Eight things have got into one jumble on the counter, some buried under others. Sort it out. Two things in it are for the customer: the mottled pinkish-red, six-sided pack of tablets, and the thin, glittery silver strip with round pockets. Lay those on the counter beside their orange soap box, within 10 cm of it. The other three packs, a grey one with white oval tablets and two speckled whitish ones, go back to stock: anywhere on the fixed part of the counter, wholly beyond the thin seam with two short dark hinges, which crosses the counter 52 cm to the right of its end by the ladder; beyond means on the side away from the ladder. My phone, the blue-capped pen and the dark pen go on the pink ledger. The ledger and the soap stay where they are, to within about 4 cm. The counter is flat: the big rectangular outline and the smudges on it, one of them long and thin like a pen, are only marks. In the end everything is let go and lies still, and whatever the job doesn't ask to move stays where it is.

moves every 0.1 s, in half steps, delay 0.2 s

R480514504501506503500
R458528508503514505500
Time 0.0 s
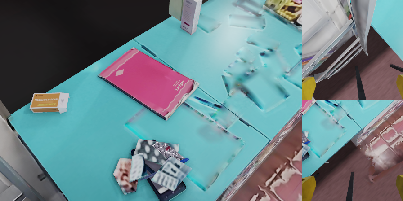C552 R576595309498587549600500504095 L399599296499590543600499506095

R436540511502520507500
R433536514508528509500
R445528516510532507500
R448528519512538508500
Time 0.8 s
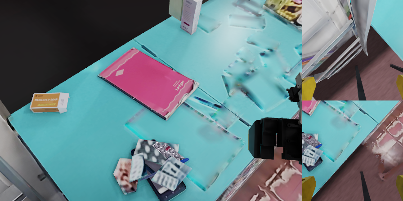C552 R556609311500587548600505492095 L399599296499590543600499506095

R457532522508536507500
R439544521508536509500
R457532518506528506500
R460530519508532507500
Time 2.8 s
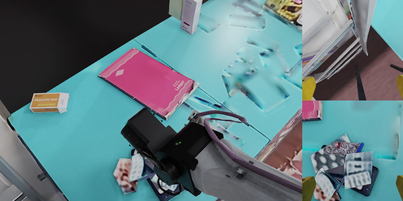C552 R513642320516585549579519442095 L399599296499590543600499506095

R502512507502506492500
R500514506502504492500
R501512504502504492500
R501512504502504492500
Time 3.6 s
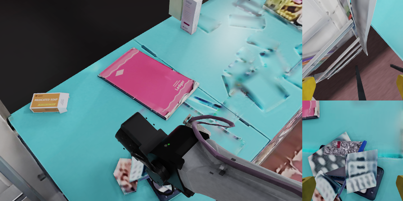C552 R512647322518585549578518440095 L399599296499590543600499506095

R504498499502502494500
R506498500502502494500
R506498500502502494500
R506498500502502492500
R507498498502502492500
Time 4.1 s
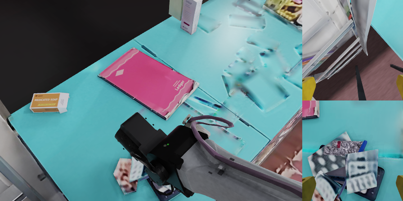C552 R511647322518585549578518440095 L399599296499590543600499506095

R507498498502502492500
R507498498502502492500
R507498498502502492500
R509498499502502492500
R506500500500502494500
R506500500
R504502499
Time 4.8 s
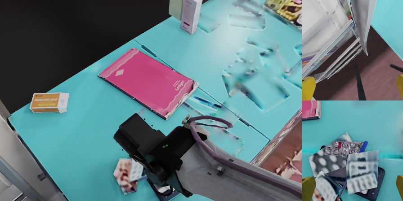C552 R511647322519585550578519440095 L399599296499590543600499506095

R506500500
R506500500
R504500499
R504500499
R504498499
R504498499
R506498500
R506498500
R504498499
R504498499
R501528498
R496554499
R497562497497502497500
R499566496
R500554500
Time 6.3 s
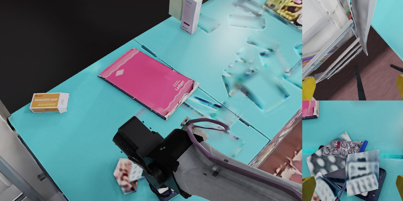C552 R511651322520585550578518439095 L399599296499590543600499506095

R500540500
R500538500
R501536498
R501532498
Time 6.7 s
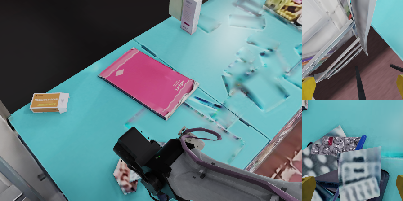C552 R511658322520585549577517439095 L399599296499590543600499506095

R503532497
R503528497
R506528495
R506530495
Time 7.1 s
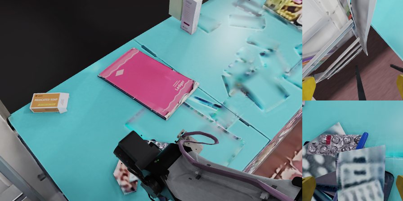C552 R510662322520585549577518439095 L399599296499590543600499506095

R506530494
R506526494
R506520494
R506514494
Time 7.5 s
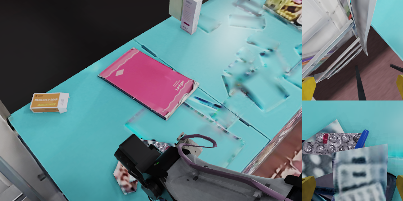C552 R510664322520585550577518439095 L399599296499590543600499506095

R506514494
R507514492
R509514492
R509514492
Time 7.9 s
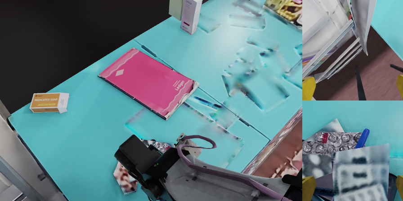C552 R510665322519584550577519439095 L399599296499590543600499506095

R509514492
R509514492
R509514492
R509512492
R506506494
R503502497
hold
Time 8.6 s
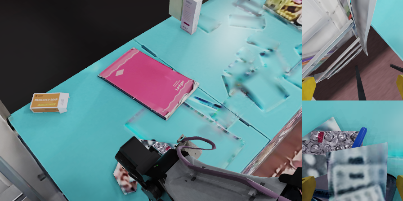C552 R511666322520585549577517439095 L399599296499590543600499506095

hold
R500500500500500500494
R500500500500500500494
R500500500500500500489
R500500500500500500489
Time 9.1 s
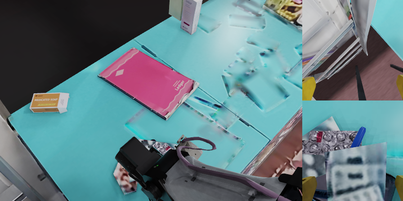C552 R511667322520585549577517439092 L399599296499590543600499506095

R500500500500500500489
R501500498500500500489
R500500500500500500489
R500500500500500500489
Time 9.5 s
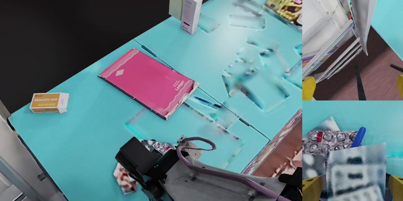C552 R511667322520585549577517439077 L399599296499590543600499506095

R500498500500500500489
R500498500500500500489
R500500500500500500489
R500498500500500500494
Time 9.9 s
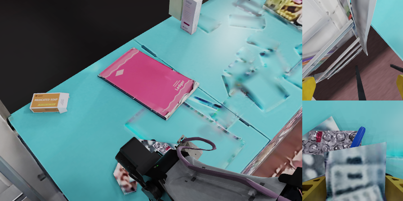C552 R511667322520585549577517439063 L399599296499590543600499506095

R500500500500500500494
R500500500500500500494
R500498500500500500504
hold
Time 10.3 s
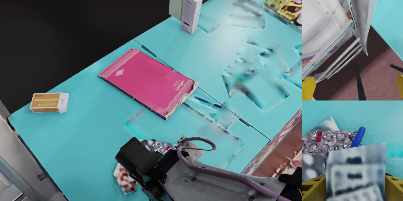C552 R511667322520585549577517439063 L399599296499590543600499506095

hold
R497476503503500505500
R494454505508500509500
R489420509512500514500
R485386514519500521500
R496372526521498521500
R508374536519494519500
R531406548513490511500
R554434557505486504500
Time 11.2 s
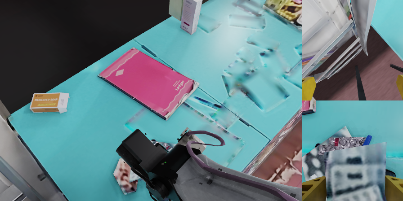C552 R510655323514582555576527440063 L399599296499590543600499506095

R553456552502484501500
R551468552500480500500
R547470550503476499500
R552472554503474499500
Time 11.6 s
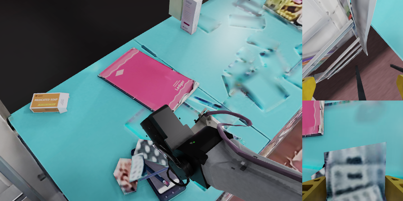C552 R520648331514582556576527441063 L399599296499590543600499506095

R539472544503478499500
R540472546504478499500
R541474551504476499500
R550474560504474499500
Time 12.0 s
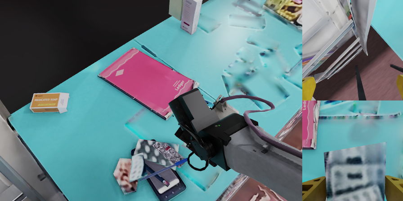C552 R530649338513583554581522445063 L399599296499590543600499506095

R542476553504480499500
R539476556504478499500
R537478564504476499500
R545480571505474497500
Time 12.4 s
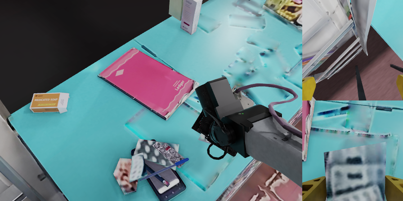C552 R540649343513584553584519450063 L399599296499590543600499506095

R540480561505478497500
R540480561505478497500
R541478563505476497500
R549480570505474497500
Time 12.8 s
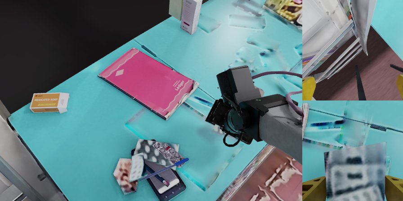C552 R550650350512585551588515455063 L399599296499590543600499506095

R543480557505480497500
R545482556503478497500
R545482558503476497500
R552482567504474495500
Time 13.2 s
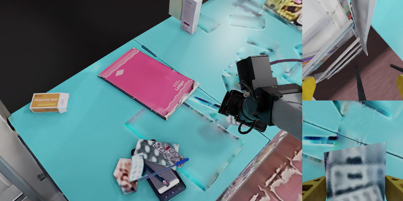C552 R559650358511585551591512461063 L399599296499590543600499506095

R545484552503480497500
R548486548501480496500
R547486550499478496500
R556486562502476494500
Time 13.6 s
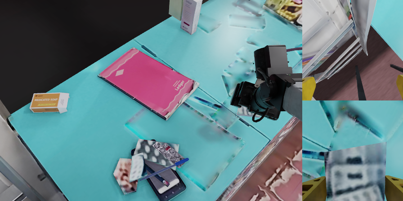C552 R568651366510586551594509467063 L399599296499590543600499506095

R545486550501478496500
R551492545499480496500
R550496547497478495500
R555496553499478496500
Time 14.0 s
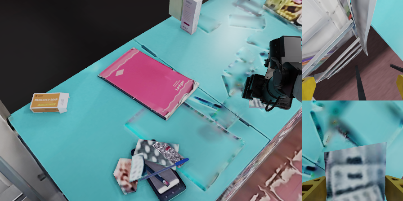C552 R577651373510586550596505473063 L399599296499590543600499506095

R551520545495478496500
R548540534490480499500
R527532521494484500500
R508538509492486504500
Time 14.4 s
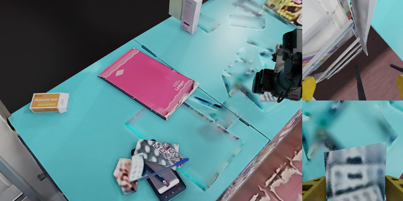C552 R586654380510587548598500479063 L399599296499590543600499506095

R497534503494488505500
R494534506496490505500
R496534507496492505500
R497518510501494504500
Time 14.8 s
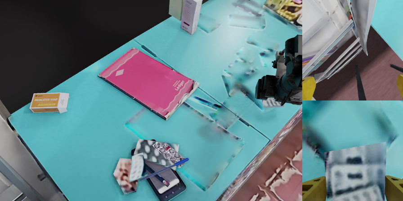C552 R590662380509590542598498482063 L399599296499590543600499506095

R496510511503494505500
R496504513505494506500
R496508513503494505500
R496512511503494505500
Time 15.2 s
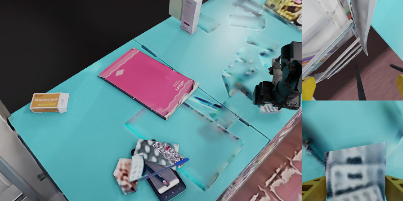C552 R589668380509592539598498483063 L399599296499590543600499506095

R496512511503494505500
R498506514505496506500
R496506513505496506500
R497502516505496506500
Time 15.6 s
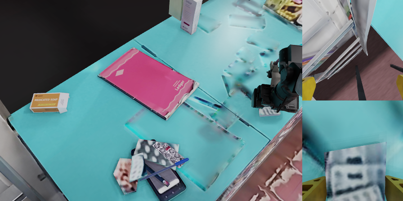C552 R589671379508593536599498483063 L399599296499590543600499506095

R497498516507496504500
R497494516507496504500
R497494516507496504500
R497494516507496504500
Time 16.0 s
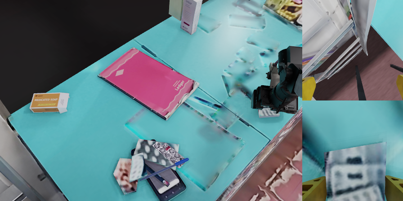C552 R589672379508593536599498483063 L399599296499590543600499506095

R498496514507496504500
R497494516507496504500
R498496514506496506500
R498496514505496506500
R498496514505496506500
R496494513507496504500
R496494513505496504500
R496494513505496506500
R498494512505496506500
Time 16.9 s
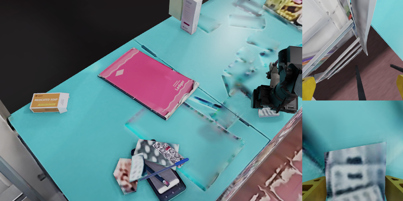C552 R589672379508593536599498483063 L399599296499590543600499506095

R498494512505496506500
R496494511505496504500
R496494513505496506500
R496494511505496506500
R496494511505496506500
R496494511505496504500
R496494511505496504500
R498494512505496504500
R496494511505496506500
R498494512505496506500
R496494511505496504500
R496494511505496504522
R496494511505496506522
R496496511505496506514
R496496511505496506500
R496496511505496506500
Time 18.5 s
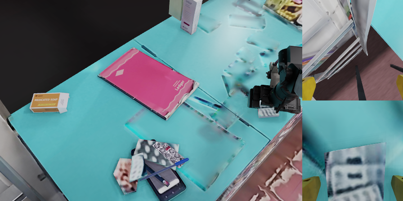C552 R589672379508593536599498483083 L399599296499590543600499506095

R496494511505496506500
R498466514509496505500
R497438516514496502500
R498394518523496501500
R499350523530496499500
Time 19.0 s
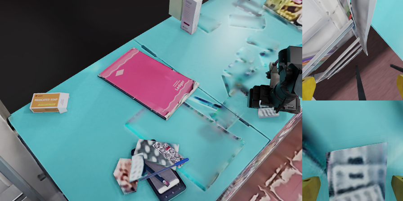C552 R589672379507593537599499484083 L399599296499590543600499506095

R500356521528496498500
R489344515530494499500
R481348507530494499500
R459368489527494500500
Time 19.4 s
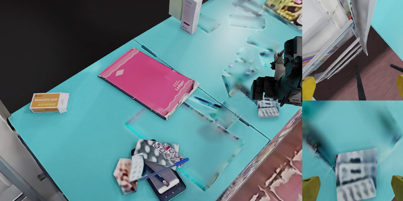C552 R589661381508590543599499484083 L399599296499590543600499506095

R437384474525492500500
R434410475523492501500
R429430478523494501500
R432444477522496503500
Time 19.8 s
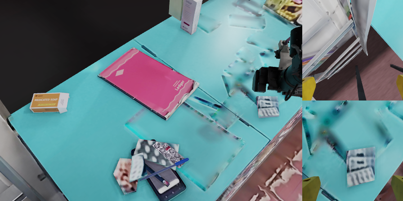C552 R584647377507586550599499486083 L399599296499590543600499506095

R430450470520498502500
R445444483522498503500
R443440486525498501500
R441440481527500502500
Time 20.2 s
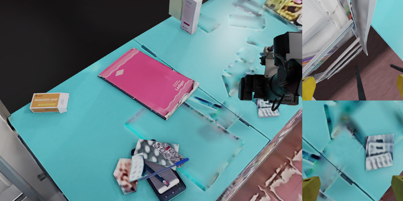C552 R574647371505586551599500490083 L399599296499590543600499506095

R432446470525498501500
R441446481522498503500
R442442484524498503496
R443446482524500503500
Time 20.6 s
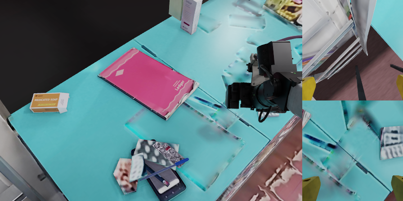C552 R562645364504584554600500494083 L399599296499590543600499506095

R435452467522500505500
R440450477522500505500
R441448480522500505500
R442450478523502505500
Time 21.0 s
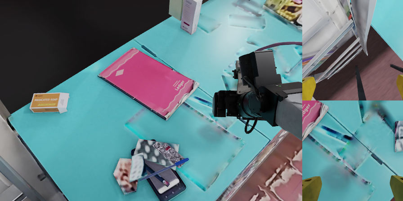C552 R554644359503582556600500496080 L399599296499590543600499506095

R433454466522502505500
R443454476519500506500
R444452478521502507500
R445454476521502507500
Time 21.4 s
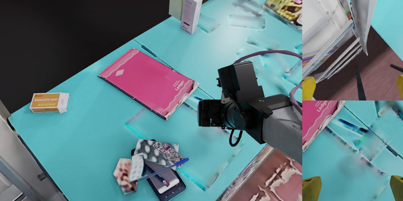C552 R541643351501580559600500499080 L399599296499590543600499506095

R437458466521502507500
R443456474519500506500
R443456474520502508495
R445456474520504508495
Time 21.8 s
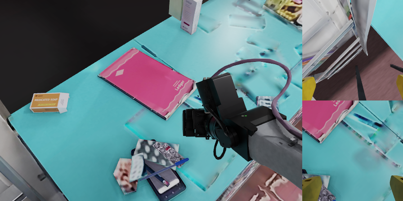C552 R531643345499579562600500502080 L399599296499590543600499506095

R437458466518504508500
R444458472518502508500
R446458472518502508500
R449460469518504508500
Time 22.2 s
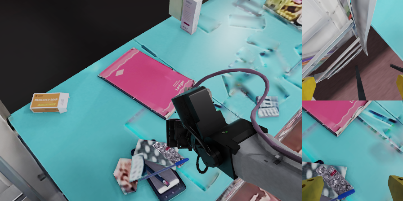C552 R521642339497576565600500505076 L399599296499590543600499506095

R437460466518504508500
R446460471516502509500
R448464471516504509500
R448468471516504509500
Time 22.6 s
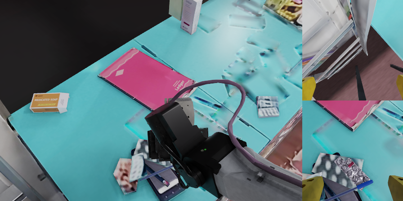C552 R510641332496574567600499508076 L399599296499590543600499506095

R443470469515504507500
R451472476512502508500
R462486486509504505500
R471496493508506502500
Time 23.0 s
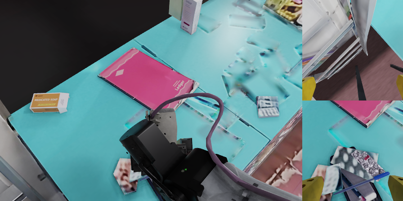C552 R502640327494571570600500509076 L399599296499590543600499506095

R470502495508506502500
R469500492508504502500
R477496499507504504500
R486492506507504504500
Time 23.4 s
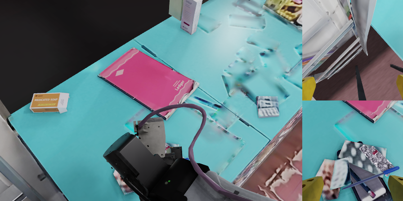C552 R496643322494571570599498510076 L399599296499590543600499506095

R488492511507504504500
R486494510507504504500
R486494510506504506500
R484494510506502506500
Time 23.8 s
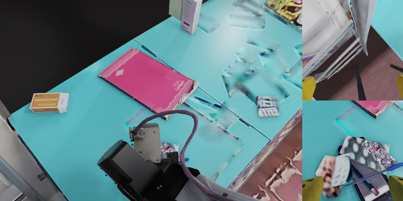C552 R495646321496572570599496510076 L399599296499590543600499506095

R486490510506502506500
R487486508508502507500
R487484507508502507500
R489482507508502507500
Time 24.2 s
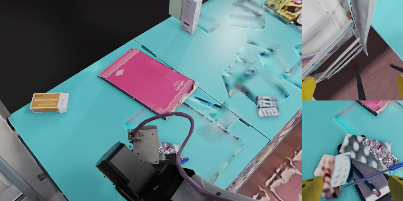C552 R495648322497572569599496509076 L399599296499590543600499506095

R491482508506502506500
R493484508506502506500
R493484508506502506500
R493484508507502504500
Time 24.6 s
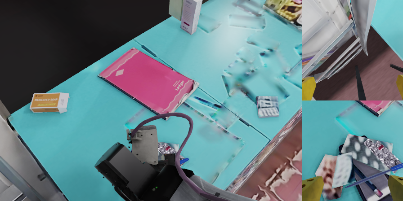C552 R494648322496571570600496509076 L399599296499590543600499506095

R494484506507502504500
R494484506507502504500
R494484506507502504500
R494484506505502506500
R494484506505502506500
R494486506505502506500
R494484506505502506500
R494484506505502504500
R494486506505502504500
R494486506505502504500
R492486506505502506500
R492486506505502506500
R492486506505502506500
R492486506505502504500
R492486506505502504500
R492486506505500504500
R492486506505500506500
R494486506505500506500
R475500526508502507495
R459514544512502508495
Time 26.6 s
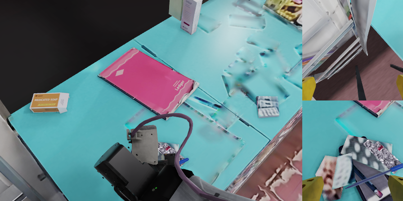C552 R494648322496571570600496509076 L399599296499590543600499506095

R462532541510502507500
R474534530510500507500
R486528519510500507500
R491528514508500507500
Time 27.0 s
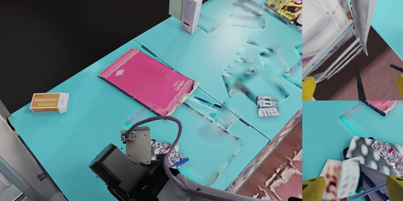C552 R491653325497570571600497508072 L399599296499590543600499506095

R496526511507500504500
R499526510505500504500
R499520510505500504500
R499514510
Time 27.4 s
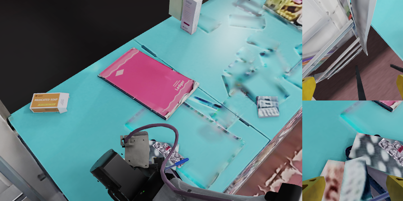C552 R489660326495569572600499508072 L399599296499590543600499506095

R500514508
R500514506
R500516506
R501516504
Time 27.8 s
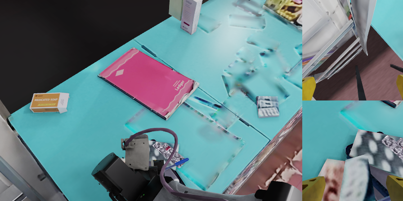C552 R489663326494568573600500508072 L399599296499590543600499506095

R503518505
R503512505
R503508505
R501502504
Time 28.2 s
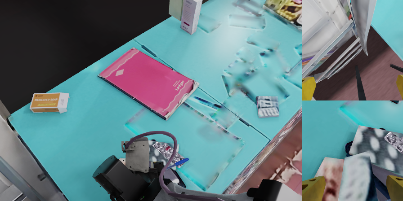C552 R489665326494568573600500508072 L399599296499590543600499506095

R503500505
R503500505
R503500505
R503500503
